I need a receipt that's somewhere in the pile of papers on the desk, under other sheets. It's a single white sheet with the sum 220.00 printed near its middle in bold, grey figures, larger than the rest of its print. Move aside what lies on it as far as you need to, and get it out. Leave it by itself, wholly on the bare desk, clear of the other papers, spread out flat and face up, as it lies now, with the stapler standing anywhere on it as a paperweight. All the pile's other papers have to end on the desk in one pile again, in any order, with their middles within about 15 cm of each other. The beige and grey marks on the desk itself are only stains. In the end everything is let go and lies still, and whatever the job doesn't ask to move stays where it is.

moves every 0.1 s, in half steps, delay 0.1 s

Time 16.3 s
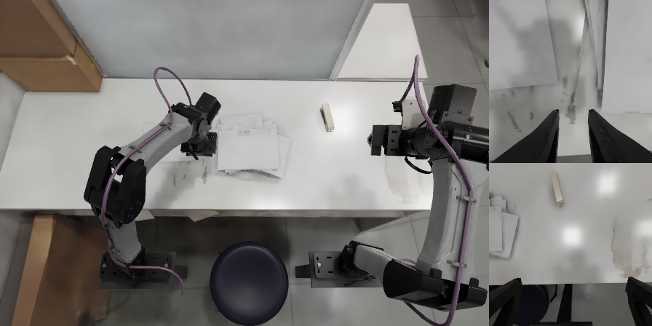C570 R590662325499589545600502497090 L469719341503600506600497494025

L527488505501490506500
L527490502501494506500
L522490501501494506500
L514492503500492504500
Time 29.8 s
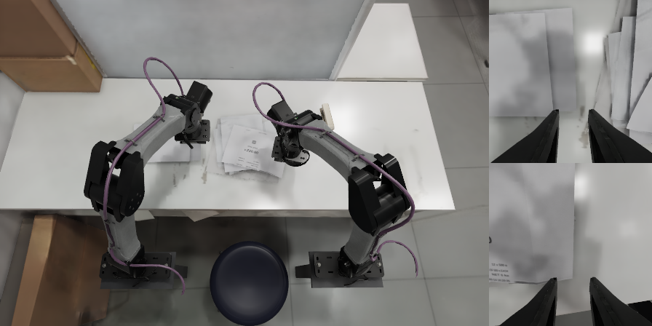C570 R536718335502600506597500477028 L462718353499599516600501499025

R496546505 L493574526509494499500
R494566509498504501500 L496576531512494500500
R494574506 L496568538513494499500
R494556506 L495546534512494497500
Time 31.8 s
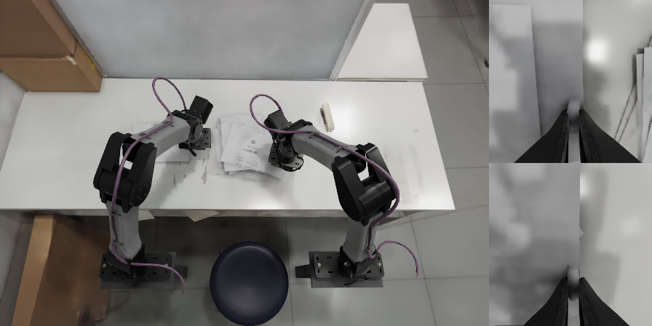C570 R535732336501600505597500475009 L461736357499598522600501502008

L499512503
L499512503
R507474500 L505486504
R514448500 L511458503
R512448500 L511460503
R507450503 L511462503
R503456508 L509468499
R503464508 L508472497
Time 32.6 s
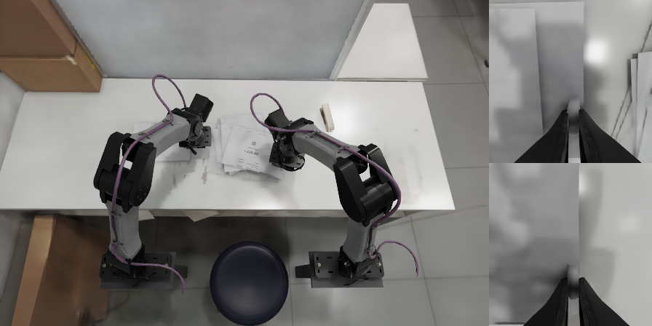C570 R536731334503600503597498475009 L461734358498598522600501503008

R501466509 L508472497
R499466510507498503493 L509472499
R499468510507498503493 L507474500
R498480508 L504478500
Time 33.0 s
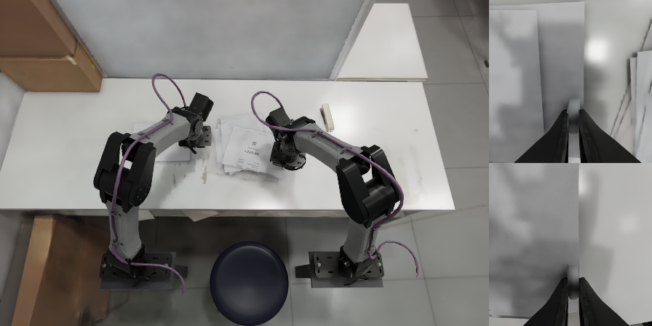C570 R536728335502600504597499475009 L461733358498598521600501503008

R499492503 L504482500
L504484500
R502504499 L506484501
L507488503
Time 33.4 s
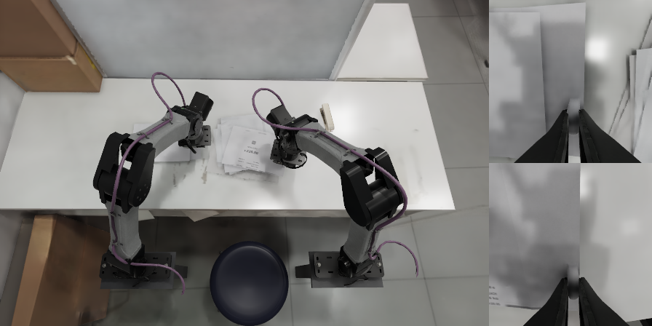C570 R535726335501600505597500475009 L461732357498598520600502503008

L504494502
hold
hold
hold
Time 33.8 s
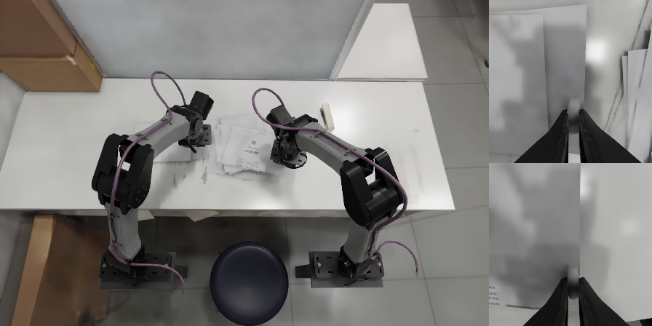C570 R535726335501600505597500475009 L462731357498598522600501503008

hold
hold
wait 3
R530504495 L524486501501502497493
R561506492499498498493 L548468501501502494493
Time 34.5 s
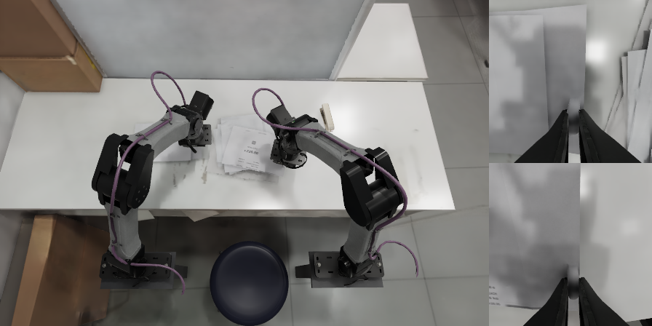C570 R536726335501600505597500475009 L462731357498598522600501503008

R578506489 L564456500502504492493
R582496491503494501493 L574460494498504489493
R577492494505490504493 L575472484494502490493
R572494495505488504493 L570480480492500491493
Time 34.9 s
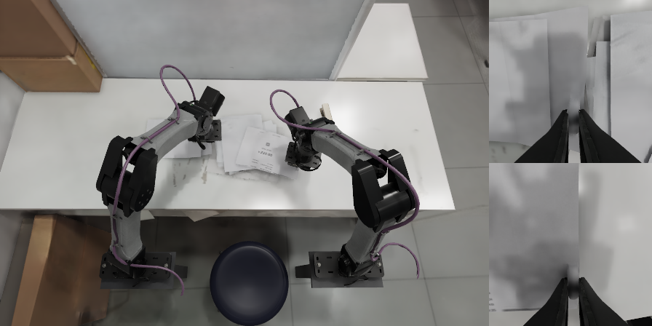C570 R549728333503600503596498474009 L472724359503596526600497500008

R574498494504488502493 L574496475492502491493
R573500492504486502493 L576514471490502492493
R570498491504486502493 L574526470489502493493
R571498493505486504493 L577532473489500493493
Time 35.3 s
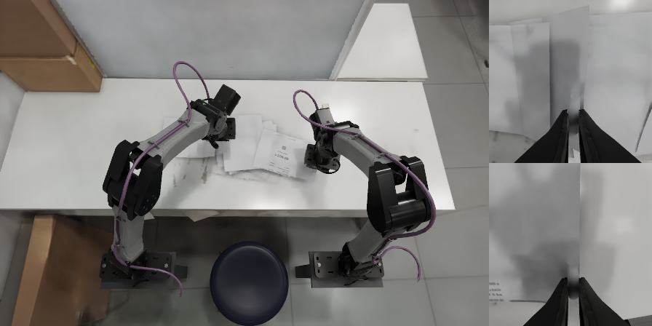C570 R563728332503600503597498476009 L485718357510595528600491497008

R574498494505486504493 L578532474489500493493
R571500493505486504493 L575530477489500493493
R571500493504486502493 L578530477489500493493
R571500493504484502493 L578532477489502493493
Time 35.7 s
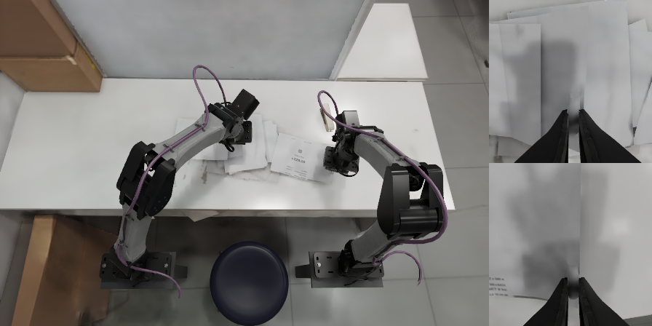C570 R577728330502600503597498477009 L499718355515595528599486495008

R570498494504486502493 L575536477489502493493
R571502493505486504493 L576542478490502495493
R573506492505486504493 L575548481490502495493
R568510492504486502493 L573552485491502494493
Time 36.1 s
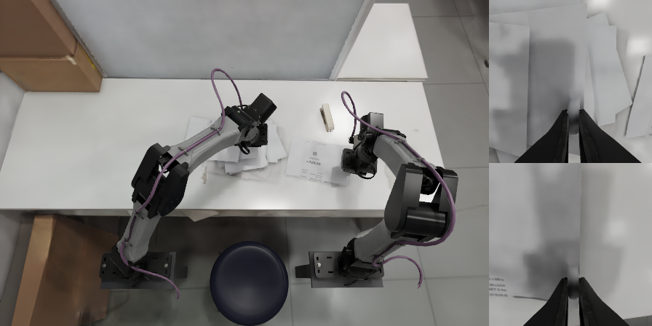C570 R591729329502600504598499479009 L512719353521594527598481493008

R567518494502484503493 L574556487491502494493
R566530496502484503493 L576558490491502494493
R563540498500484504493 L577556494493502493493
R537532503500488504493 L550550492492500495493
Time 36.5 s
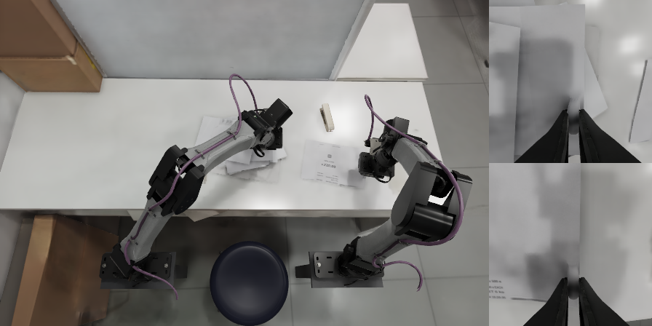C570 R604731327502600504598499482009 L524723352525593526597476491008

R513516509502488503493 L521542489492500498493
R498504515505490504493 L506534494491498501493
R492502514505494504493 L502532496494500501493
R492502514505496504519 L501532497494500501519
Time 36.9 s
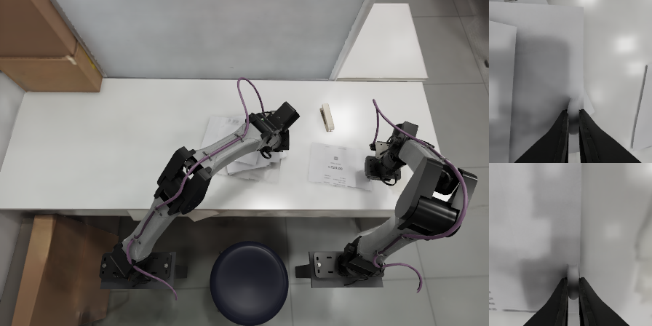C570 R609734325502600503599499485009 L529725352527593526596474491008

R493502511504498502519 L500536496492500503519
R496460512502494503515 L497498495495498510515
R499420513499490503500 L496454498499496517500
R486412530497488502500 L479422492502494522500
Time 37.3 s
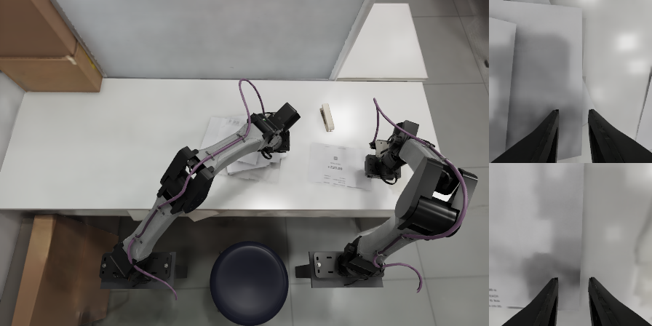C570 R609732327501600505599500487026 L530726352526594524597476492025

R468422539496488500500 L458416479504494526500
R455448533492488503500 L440446469499494529500
R450476534488490503528 L426454464498492530500
R452498537484494505528 L425432471504492526500
